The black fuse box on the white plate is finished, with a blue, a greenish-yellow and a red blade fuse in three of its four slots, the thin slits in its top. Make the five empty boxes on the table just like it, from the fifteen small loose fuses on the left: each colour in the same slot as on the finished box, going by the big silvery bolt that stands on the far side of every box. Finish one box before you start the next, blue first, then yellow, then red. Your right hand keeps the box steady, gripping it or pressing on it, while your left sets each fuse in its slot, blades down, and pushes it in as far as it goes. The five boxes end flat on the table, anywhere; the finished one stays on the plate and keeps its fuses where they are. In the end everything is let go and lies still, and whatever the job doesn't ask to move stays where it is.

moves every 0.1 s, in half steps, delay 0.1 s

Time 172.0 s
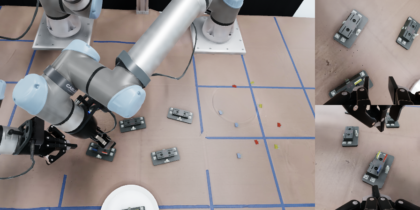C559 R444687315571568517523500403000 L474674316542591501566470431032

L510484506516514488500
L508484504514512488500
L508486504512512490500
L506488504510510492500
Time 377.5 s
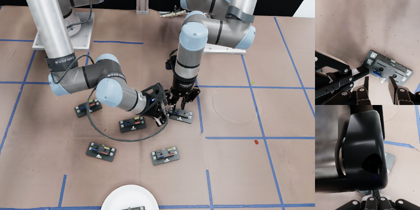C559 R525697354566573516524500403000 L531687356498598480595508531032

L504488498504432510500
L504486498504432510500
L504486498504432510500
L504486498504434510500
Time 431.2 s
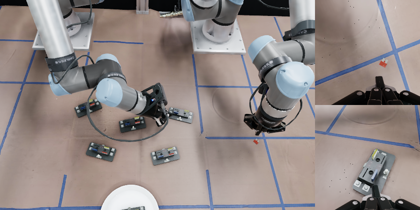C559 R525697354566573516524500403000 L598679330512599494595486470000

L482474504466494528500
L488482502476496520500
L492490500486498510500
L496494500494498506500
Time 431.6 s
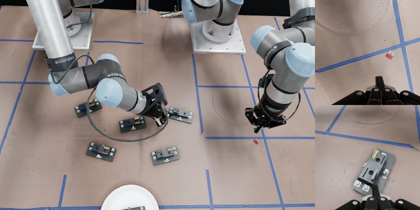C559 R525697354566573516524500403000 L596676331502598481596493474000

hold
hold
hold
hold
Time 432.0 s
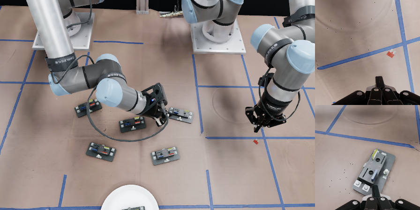C559 R525697354566573516524500403000 L596675331501598480597494475000

hold
hold
hold
L502496498498500498532
L502492498498500498532
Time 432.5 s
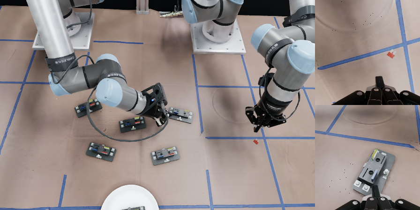C559 R525697354566573516524500403000 L596675331500598480597494475000

L502488498502502498532
L502484498506502498532
L504480500512502496524
L506480500518504496510
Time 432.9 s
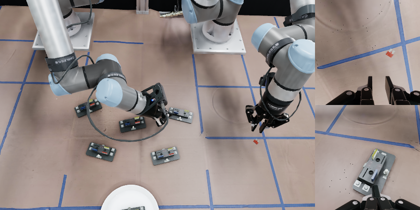C559 R525697354566573516524500403000 L596674331501598481597494475033

L508478500526504492500
L510480500530506490500
L510480498538510488500
L512480498542512486500
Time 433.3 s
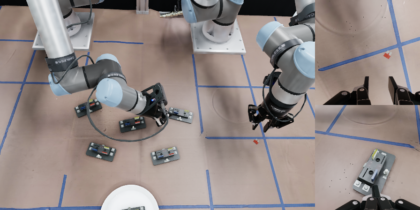C559 R525697354566573516524500403000 L597671331504600491596494472032

L514480498546516482500
L514480500550520480500
L510486500538516484500
L508490500528512488500
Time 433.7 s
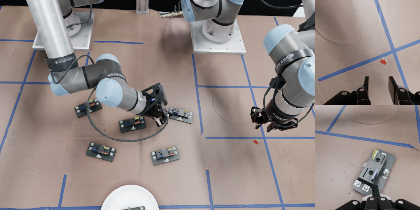C559 R525697354566573516524500403000 L599668330511599510593493465032

L504496500516508494500
L502498500508504496500
hold
hold
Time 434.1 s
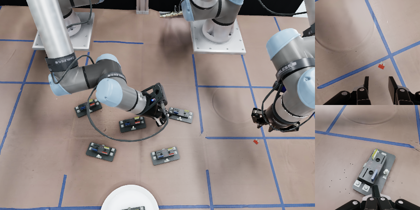C559 R525697354566573516524500403000 L600667330514598516592493462032

hold
L502512502506504498500
L508534504522508490500
L518564506542516480500
L528594508562526469500
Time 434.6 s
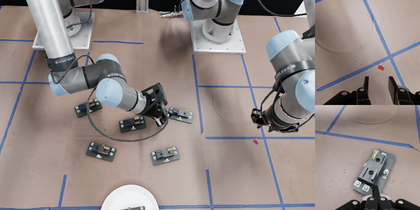C559 R525697354566573516524500403000 L600670331517596520591493460032

L536614506580538459500
L538624500588548453500
L536620490590554451500
L530608482582554455500
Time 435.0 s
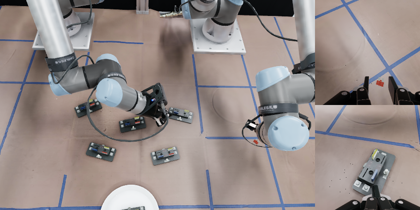C559 R525697354566573516524500403000 L605683331537581546583494444032

L522584480564544465500
L512556484542532476500
L506534488526518486500
L502518494514510492500
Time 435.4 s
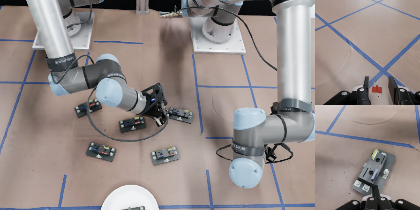C559 R525697354566573516524500403000 L607692329556561556571499429032

L502510498506504496500
L500504500
hold
hold
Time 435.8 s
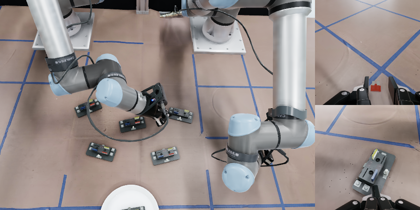C559 R525697354566573516524500403000 L607693329558559556570500428032

hold
L500504502500502500494
L498508502500504500494
L498510502500504500494
L496510504500506500490
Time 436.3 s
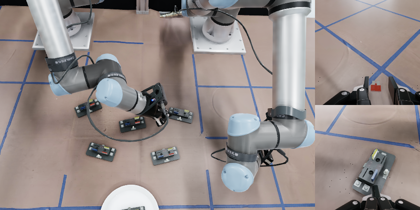C559 R525697354566573516524500403000 L607694329559559556569500428030

L496508504
L498508504
L498506502500504500500
L498504502
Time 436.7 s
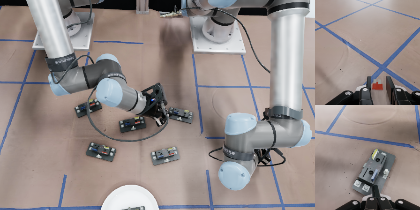C559 R525697354566573516524500403000 L607695329560558555568500426023

L498504500
L498506500
L500506500
L500508500
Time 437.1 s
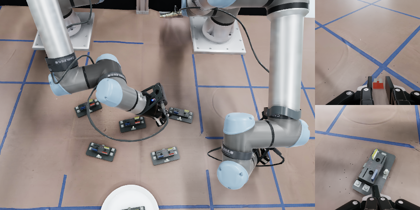C559 R525697354566573516524500403000 L607696329560558554567500426023

L500508502
L500508502
L500508502
L500508502
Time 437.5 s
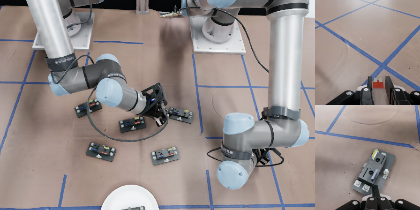C559 R525697354566573516524500403000 L607696329560559554567499426023

L500506502
L500506502
L500504500
hold
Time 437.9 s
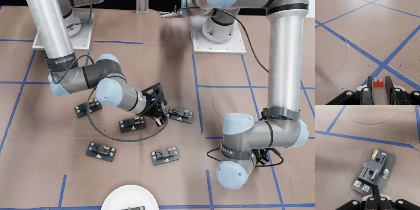C559 R525697354566573516524500403000 L607697330560558554567500426023

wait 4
L500500500500502502478
L500500500500502502478
L500500500500500500478
hold
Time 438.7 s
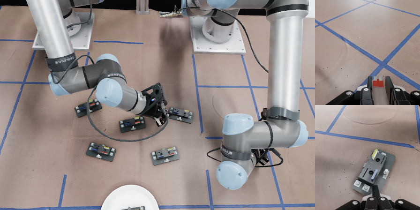C559 R525697354566573516524500403000 L607697329560559554566500425016

L500498502500500500484
L500498502500500500484
L500498500500500500484
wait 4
L500486500
L500476500
L500476500
L498468500484494504490
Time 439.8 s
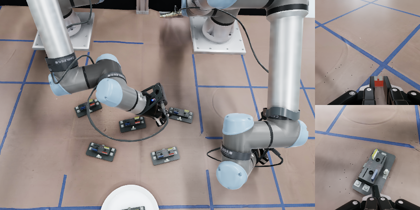C559 R525697354566573516524500403000 L607696330560558554567500425016

L496466500470486506490
L492464502458480510490
L490464504450476512490
L486462504446474516490
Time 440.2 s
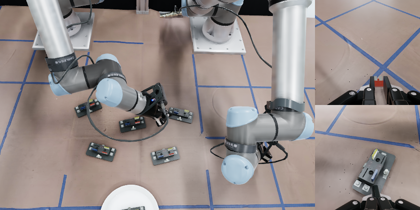C559 R525697354566573516524500403000 L606692330556566550571493430016

L484462504444474517490
L482460504444474519490
L480460504444476519490
L478460506444476521490
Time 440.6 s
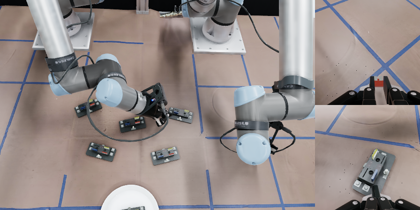C559 R525697354566573516524500403000 L604688330546580538579484440016

L478460506444476523490
L476460506446478526490
L474460506446478528490
L472458508448480530490
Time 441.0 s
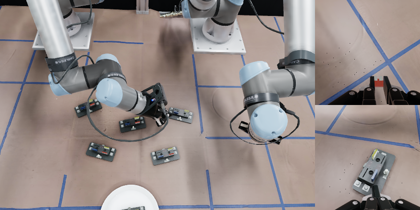C559 R525697354566573516524500403000 L601683331534591523586480453016

L472458508448480530490
L478468506460486524490
L478468506462486524490
L476468506462488526490
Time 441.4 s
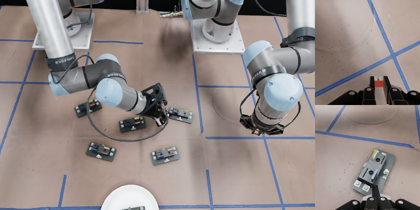C559 R525697354566573516524500403000 L598679331522597506591481463016

L480474506470490522490
L486480504478494516490
L492488504488496510490
L496494502494498506490
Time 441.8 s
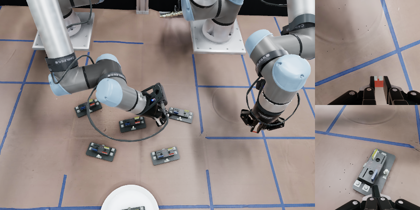C559 R525697354566573516524500403000 L596676332514599495594485468016

L498496502
hold
hold
hold
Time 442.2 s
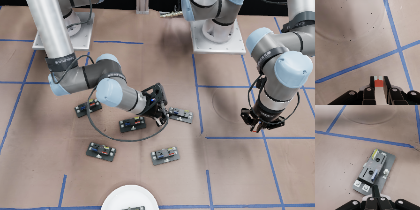C559 R525697354566573516524500403000 L595676332513599494594486469016

hold
L484504504496500500490
L440516509490498504490
L378530519482496508490
L310544538474494516490
L257554564468492522490
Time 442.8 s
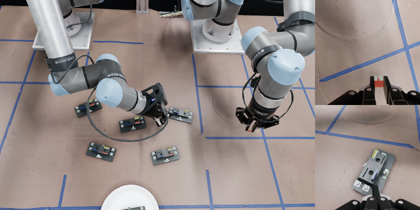C559 R525697354566573516524500403000 L587678333511599490595486471016

L297544558474494520490
L283542582474494524490
L289536598474496526490
L299532606476496528490
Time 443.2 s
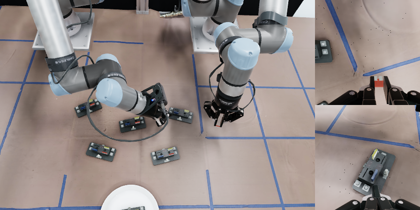C559 R525697354566573516524500403000 L560684341503598478596492475016

L335524596482498524490
L385516571488498518490
L432508545494500512490
L464504526496500506490
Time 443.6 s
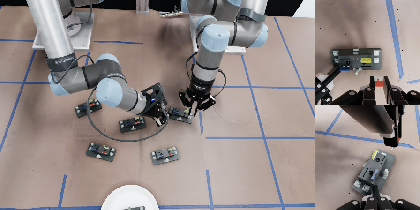C559 R525697354566573516524500403000 L542687352494596471597499476016

L482502512
L492502506
L496500502
hold
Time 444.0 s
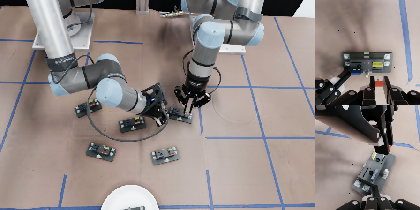C559 R525697354566573516524500403000 L540687353493595470597500476016

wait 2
L498504500
L500508502
L500512502502500500490
L500514502
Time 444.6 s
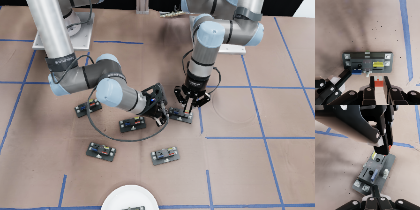C559 R525697354566573516524500403000 L539687353493595470597500476016

L500514502
L500514502
L500514500
L500514500
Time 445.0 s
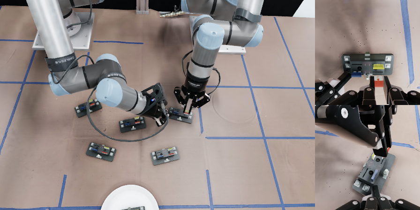C559 R525697354566573516524500403000 L539688354493595471597500476016

L500514500
L500510500
L500510500
L500510502
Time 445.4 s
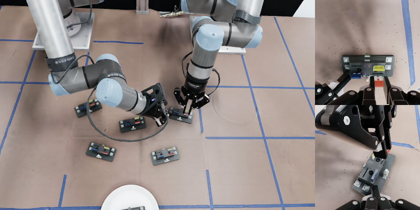C559 R525697354566573516524500403000 L539689353493595471597500476016

L500510502
L500510502
L500510500
L500508500
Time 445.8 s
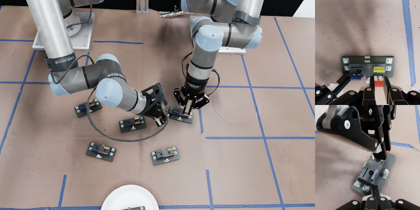C559 R525697354566573516524500403000 L539690354493595471597500476016

L500508500
L500508500
L500508500
L500506502
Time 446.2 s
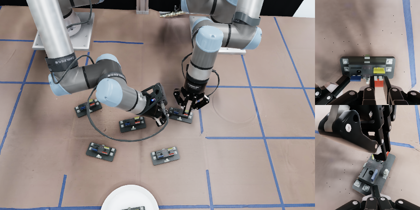C559 R525697354566573516524500403000 L539691353493595471597500476016

L500506502
L500506502
L500508500
L500508500
L500508500
L500506502
